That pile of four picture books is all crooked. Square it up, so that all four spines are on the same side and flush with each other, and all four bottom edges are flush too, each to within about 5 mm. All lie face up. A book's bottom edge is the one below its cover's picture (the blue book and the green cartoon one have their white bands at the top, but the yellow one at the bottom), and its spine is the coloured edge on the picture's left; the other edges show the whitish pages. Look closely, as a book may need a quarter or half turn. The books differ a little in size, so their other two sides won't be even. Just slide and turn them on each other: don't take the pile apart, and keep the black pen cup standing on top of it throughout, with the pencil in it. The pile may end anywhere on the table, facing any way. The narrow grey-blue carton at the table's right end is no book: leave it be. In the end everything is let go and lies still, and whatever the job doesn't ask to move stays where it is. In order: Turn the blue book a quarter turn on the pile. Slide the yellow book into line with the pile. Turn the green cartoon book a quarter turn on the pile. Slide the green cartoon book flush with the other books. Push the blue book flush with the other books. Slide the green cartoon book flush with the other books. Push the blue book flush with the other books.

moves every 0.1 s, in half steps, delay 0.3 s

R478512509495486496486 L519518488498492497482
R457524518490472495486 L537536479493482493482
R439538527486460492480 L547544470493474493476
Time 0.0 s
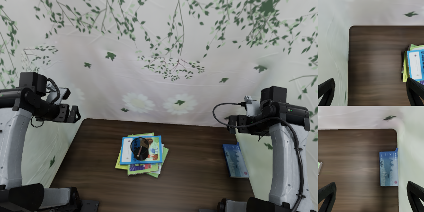C547 R588632342502589546600502492098 L410631353504587549600498495098

R435544529485456491486 L544540468497468492485
R456530520490468492494 L523522476500472496493
R457528522495468492486 L519522478500472496486
R448530526495466492486 L527528479500472496486
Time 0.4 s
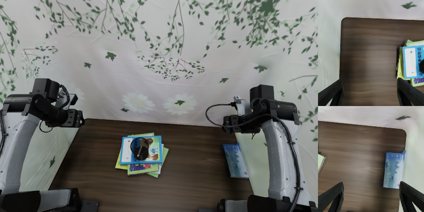C547 R580636345496591541600501507074 L418638350506590544600494499069

R453528523496470493493 L523526481500476496493
R449532525494468494486 L522524482501474497487
R444534528494466494486 L526526481502474496487
R446532527495468496493 L524524482501476497493
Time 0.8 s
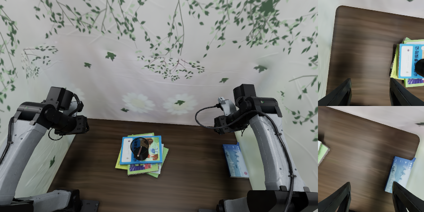C547 R571642348492593535597499524058 L424644345504591541599492508053

R444534528495466496486 L522524482502474496487
R439534527496464498486 L524526482502474496487
R439532527497466499493 L523524483502476496494
R435534529497464499486 L524526485502474496487
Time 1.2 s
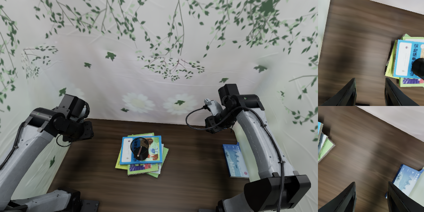C547 R563647352489595529592499539040 L429650342503592539598490516037

R429532530497462502486 L527528483502474496488
R430528528498464504494 L524526482503476498494
R427524534502464506489 L524526485503474498491
R422518537505462508489 L525526484503474498491
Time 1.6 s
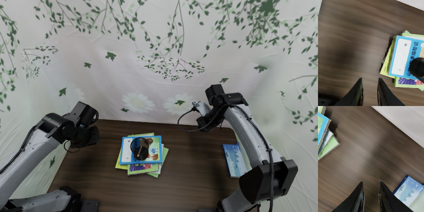C547 R554654355486596523584499554020 L435656338501593537596489524019

R424514536505464508500 L525526487502476496500
R423518535503462508496 L525530487502474496494
R419518537504460510500 L529534486501474497494
R424516536505462511500 L528532487502476499500
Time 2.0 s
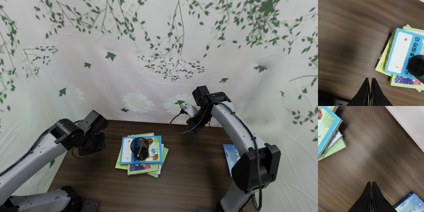C547 R544661359483597517573501568003 L441661334500594535594488531005

R421520536503460512500 L528532487502476499500
R419520537503460512500 L529534486502474499500
R421516533504462514500 L528532487502476499500
R420520531504460514500 L529534486502474499500
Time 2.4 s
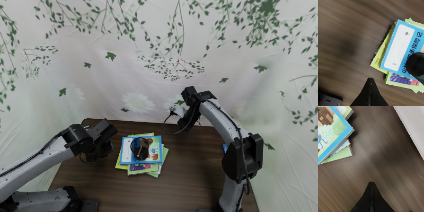C547 R534667364479597511560504580000 L447667330499594533591487539000

R415518534505458516500 L533536484501474497500
R425516531507462515500 L528532487502476499500
R423520527505460516500 L528534485501474497500
R419520529506456517500 L534538483502474496500
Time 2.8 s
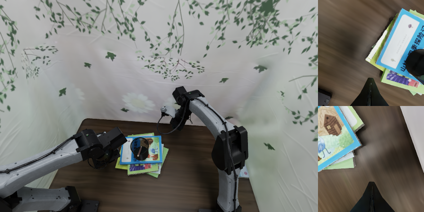C547 R523673369474596506545507589000 L453673327497595531587487547000

R431514525505462516500 L526532486502478499500
R433518518502462515500 L525532487502476499500
R438512518503464517500 L526530488502476499500
R439510519505464518500 L528530487502478499500
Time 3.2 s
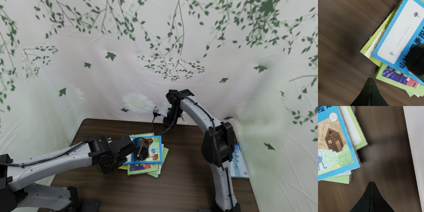C547 R513678374469595502528507596000 L459679323496596529583487555000

R451508509502472515500 L516522492502482499500
R456504509504474514500 L515518493502482499500
R458500508504476514500 L515518493502484499500
R460500508504478514500 L516518492502486499500
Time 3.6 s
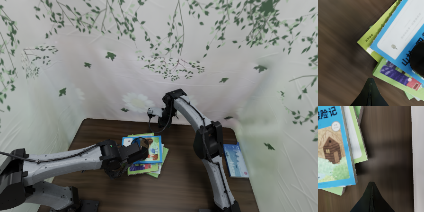C547 R506683377465593497513508599000 L464684321494596527577487562000

R464504506503480512500 L513514494502488499500
R467504504502482511500 L511514495500490500500
R467502504502484511500 L513514494500490500500
R466502502503484512500 L515514493500490500500
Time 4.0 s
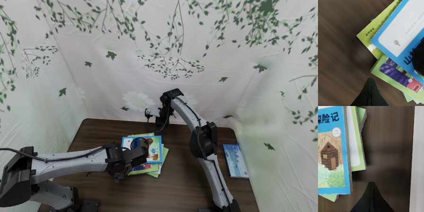C547 R503684378462592494504508600000 L466687319492596527573487567000

R469502503503484512500 L516510495501492497500
R474500500502488511500 L512506497501494497500
R477498500501490509500 L509502499
R480496498501492509500 L506500498
